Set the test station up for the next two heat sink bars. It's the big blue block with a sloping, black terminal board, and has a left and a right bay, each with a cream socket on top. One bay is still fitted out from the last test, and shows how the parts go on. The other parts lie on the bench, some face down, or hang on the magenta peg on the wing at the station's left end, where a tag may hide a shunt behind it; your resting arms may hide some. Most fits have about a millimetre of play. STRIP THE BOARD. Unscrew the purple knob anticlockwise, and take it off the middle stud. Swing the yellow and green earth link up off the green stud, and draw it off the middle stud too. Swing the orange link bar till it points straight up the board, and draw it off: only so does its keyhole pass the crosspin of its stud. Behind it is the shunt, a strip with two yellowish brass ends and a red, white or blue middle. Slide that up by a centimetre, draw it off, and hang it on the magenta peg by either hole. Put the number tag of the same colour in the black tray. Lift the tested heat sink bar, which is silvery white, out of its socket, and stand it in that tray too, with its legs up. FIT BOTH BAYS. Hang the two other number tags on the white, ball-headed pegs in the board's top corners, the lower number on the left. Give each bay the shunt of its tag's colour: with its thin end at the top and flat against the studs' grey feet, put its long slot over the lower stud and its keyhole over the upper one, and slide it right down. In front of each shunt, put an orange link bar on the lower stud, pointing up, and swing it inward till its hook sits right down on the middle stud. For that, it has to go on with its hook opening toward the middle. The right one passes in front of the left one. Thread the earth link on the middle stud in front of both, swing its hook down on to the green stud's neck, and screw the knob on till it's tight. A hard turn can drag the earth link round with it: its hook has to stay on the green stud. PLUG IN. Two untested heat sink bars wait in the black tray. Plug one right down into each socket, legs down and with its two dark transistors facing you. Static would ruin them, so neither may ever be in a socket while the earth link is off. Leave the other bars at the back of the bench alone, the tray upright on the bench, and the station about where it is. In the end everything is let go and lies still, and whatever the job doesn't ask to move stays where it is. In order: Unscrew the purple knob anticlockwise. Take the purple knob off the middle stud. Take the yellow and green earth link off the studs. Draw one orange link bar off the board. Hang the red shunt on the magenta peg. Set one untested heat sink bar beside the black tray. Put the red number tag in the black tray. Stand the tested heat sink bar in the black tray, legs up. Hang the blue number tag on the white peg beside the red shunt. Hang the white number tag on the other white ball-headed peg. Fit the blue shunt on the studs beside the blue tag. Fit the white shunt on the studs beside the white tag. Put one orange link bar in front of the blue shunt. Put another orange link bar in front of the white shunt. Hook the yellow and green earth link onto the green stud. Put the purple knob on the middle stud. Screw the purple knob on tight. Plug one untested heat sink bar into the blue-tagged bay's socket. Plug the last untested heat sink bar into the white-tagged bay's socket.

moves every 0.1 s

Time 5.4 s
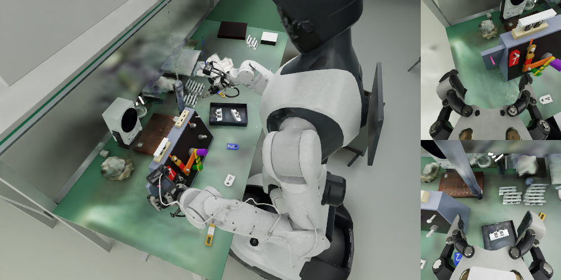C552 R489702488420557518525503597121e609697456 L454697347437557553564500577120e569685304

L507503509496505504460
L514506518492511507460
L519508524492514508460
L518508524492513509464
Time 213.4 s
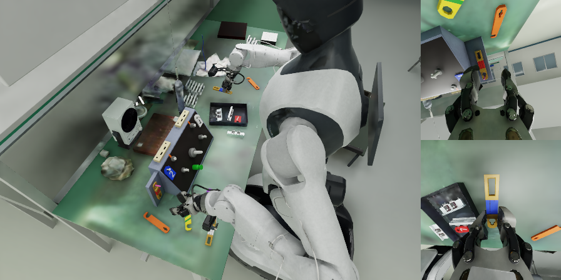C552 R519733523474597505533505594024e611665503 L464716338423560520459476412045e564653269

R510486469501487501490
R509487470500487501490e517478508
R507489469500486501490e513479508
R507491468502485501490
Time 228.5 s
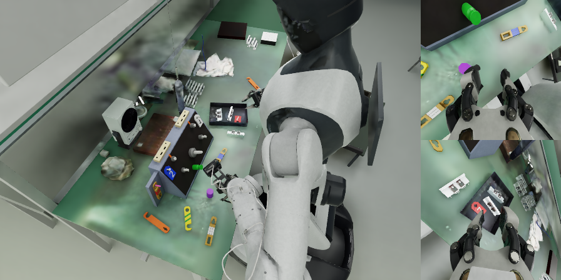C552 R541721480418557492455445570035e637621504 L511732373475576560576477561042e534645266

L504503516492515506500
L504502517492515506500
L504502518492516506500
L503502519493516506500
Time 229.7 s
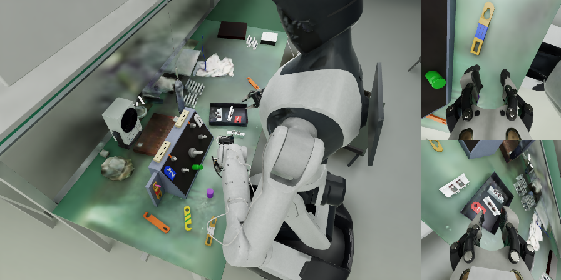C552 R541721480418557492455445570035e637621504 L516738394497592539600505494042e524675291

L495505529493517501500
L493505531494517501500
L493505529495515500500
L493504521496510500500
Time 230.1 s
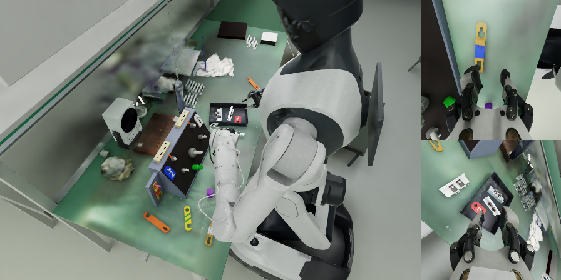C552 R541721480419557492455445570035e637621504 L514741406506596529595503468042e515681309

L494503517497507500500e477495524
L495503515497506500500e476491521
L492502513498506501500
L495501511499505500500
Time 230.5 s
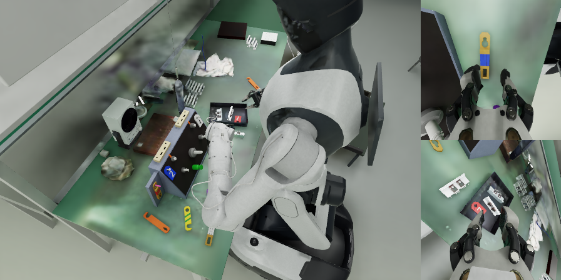C552 R541721480419557492455445570035e637621504 L513742411509596525591502459042e508679317

L496501509498503500500
L497501507498503500500e484491511
L498501507499503500500e482488509
L495501505499503501500
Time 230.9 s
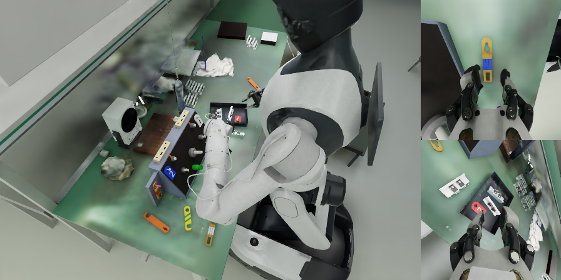C552 R541721480419557492455445570035e637621504 L512742414511597523589500455042e504677322

L496502505
L498501506499502500500
L499501503e490492506
Le491493503
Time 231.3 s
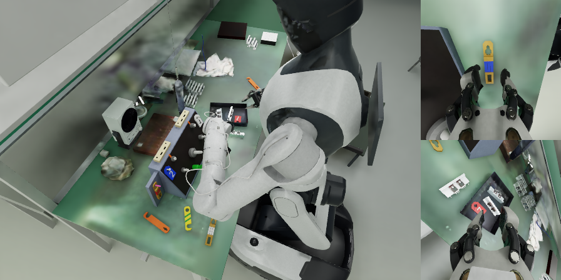C552 R541721480419557492455445570035e637621504 L512742416512597522588500453042e502675324

L497500499
L498500500
hold
hold
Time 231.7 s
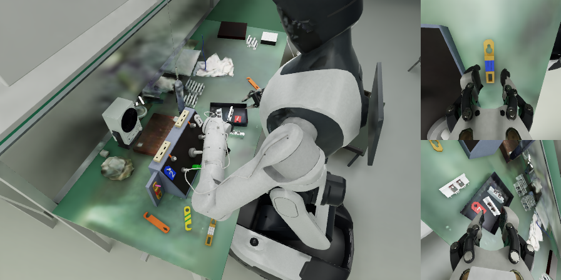C552 R541721480419557492455445570035e637621504 L511743416511597521588500453042e501675324

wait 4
L500503500
L500505500
L500506500
L501506500e493494502
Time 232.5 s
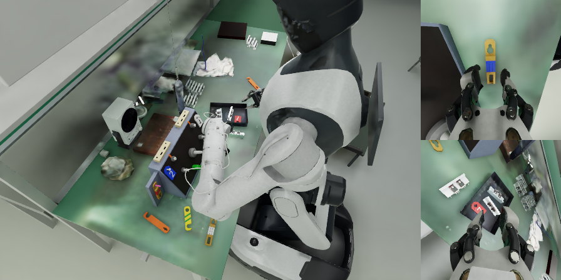C552 R541721480419557492455445570035e637621504 L511744416511597521589500454042e501674325

L501505500e492492502
L497505498
L498506498
L498507499
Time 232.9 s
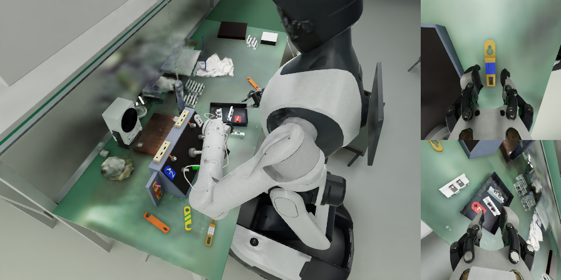C552 R541721480419557492455445570035e637621504 L511746416511597521589500454042e499673325

L499507499
L500505499e495496502
L502504500e495495502
L499503499
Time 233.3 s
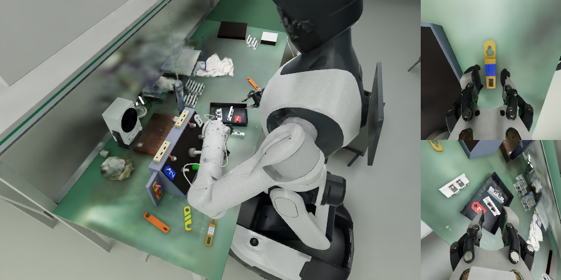C552 R541721480419557492455445570035e637621504 L511748416512597521588500453042e498672326

L499505499
L499506499
L500505499
L501504500
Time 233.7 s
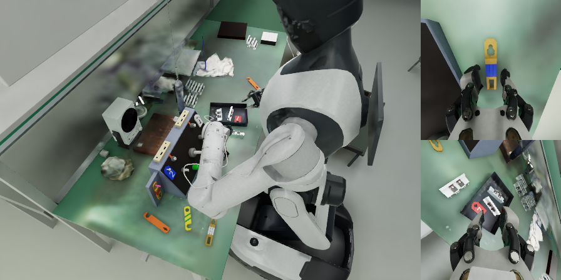C552 R541721480419557492455445570035e637621504 L510750416511597521589500454042e498672326

L501504500
L501504500
L502503500
L502502500e497497502
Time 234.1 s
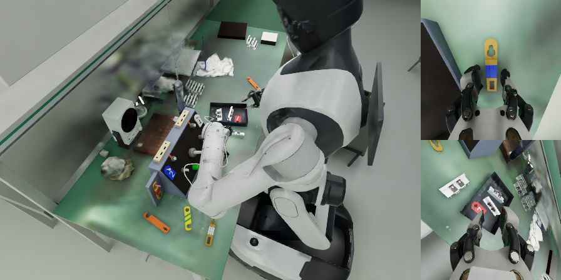C552 R541721480419557492455445570035e637621504 L511751416511597521589500454042e498672326

L502502499e496497502
L499502499
L499502499
L499502499
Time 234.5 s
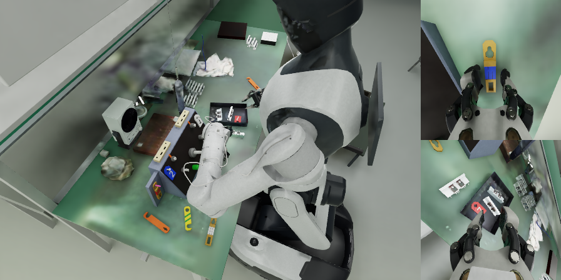C552 R541721480419557492455445570035e637621504 L511751416511597521588500453042e497672327

L499502499
L500500500
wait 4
L500499500
L500499500500500500460
L500499500501500500460
L500500500500500500473
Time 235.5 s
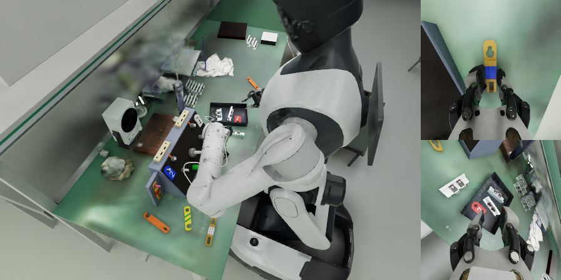C552 R541721480419557492455445570035e637621504 L511751416511597521588500453024e497672327

L500500500500500500478
L500500500500500500478
L501500500500500500478
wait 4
L500497500
L500494500
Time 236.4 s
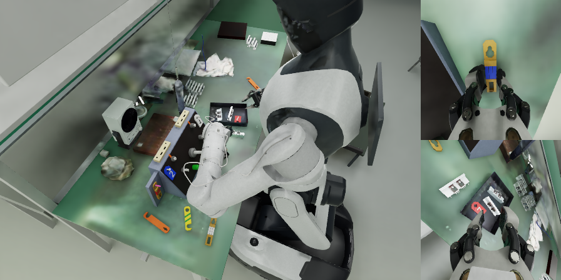C552 R541721480419557492455445570035e637621504 L511751416511597521588500453024e497671326

L499487501
L497481501
L496480502507495503490
L496482502513491506490
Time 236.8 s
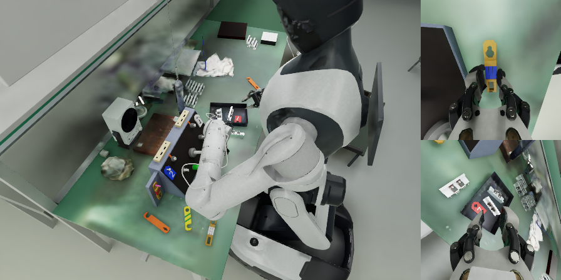C552 R541721480419557492455445570035e637621504 L510744417507596528591506458024e497670323

L499479499514489506490
L501474500514488505490
L500468502514488504490
L499464502513488504490
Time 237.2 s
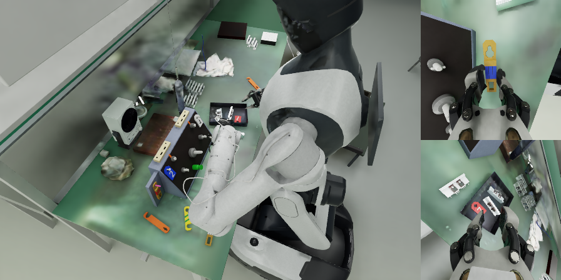C552 R541721480419557492455445570035e637621504 L509733418493588547595520478024e500670311

L497459502514488504490
L498456501514488503490
L495464498513487502490
L493473496513487502490e516502478
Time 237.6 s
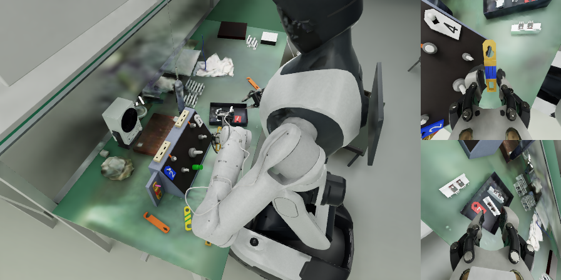C552 R541721480419557492455445570035e637621504 L507717419478576561596527501024e503669303

L491480492513487501490e519502476
L492482490513486500490
L489484488512485500490
L489485488512486500490
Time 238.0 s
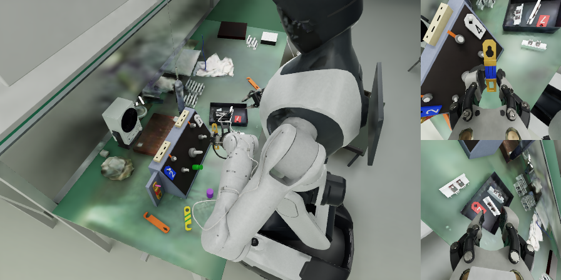C552 R541721480419557492455445570035e637621504 L503709415464564568593525526024e510669295

L487487487512486500490
L486489486512486499490
L485492484511485499490
L484493482511485499490
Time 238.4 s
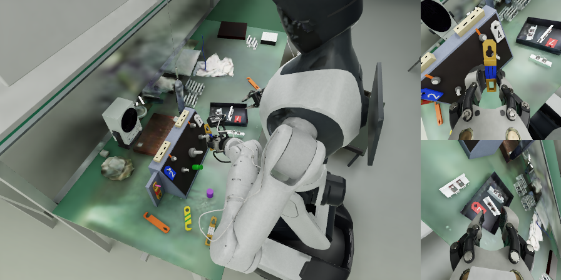C552 R541721480419557492455445570035e637621504 L496703410449551570585517549024e516668288

L484496481511485499490
L482499480510484499490e530505487
L481502479509484499490e535509489
L480505477509483498490
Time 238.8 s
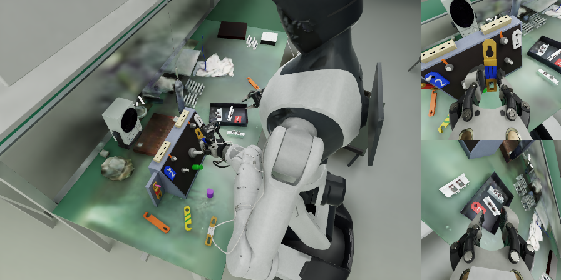C552 R541721480419557492455445570035e637621504 L489702402434541564572507569024e527669283

L480509475508482499490
L479510474507482501490e539511498
L479514474506483501490e546514502
L480517474505484501490
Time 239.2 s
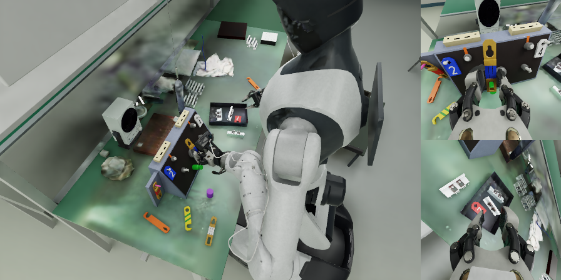C552 R541721480419557492455445570035e637621504 L480705392420533550552499585024e541673283

L485515480502488501490
L489513485500492502490
L490511488500494503490e533508509
L492511489500494502490e537509511
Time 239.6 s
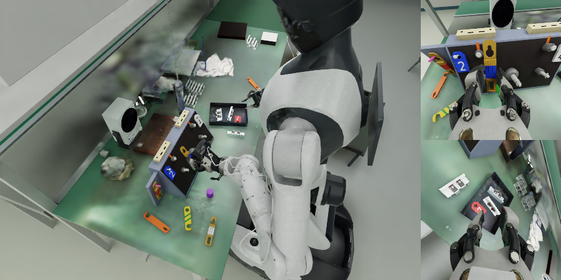C552 R541721480419557492455445570035e637621504 L475709387414529541543499590024e550676285

L494511488500494500490
L494507492500496501490
L495505494500497501490e522504509
L496505495500497501490e527505512
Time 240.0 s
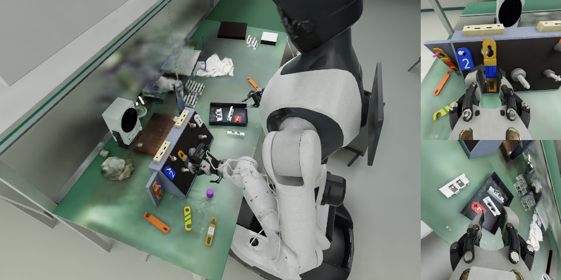C552 R541721480419557492455445570035e637621504 L473712384411528536538500593024e558678288

L497506493500496500490
L496505494
L496504495500498501490e517502509
L497503497e521503512
